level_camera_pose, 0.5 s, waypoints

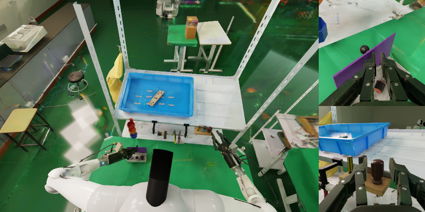R 405 957 578, -38 -14 92, 93 -4 38, 38. L -153 1187 555, 75 41 52, 64 -26 -72, 9. Camera 1281, 2 76 65, 100 -3 0
R601739395462486592593496538038 L462797389575541552564474428009

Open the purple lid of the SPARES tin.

L462796389576541551564474427009
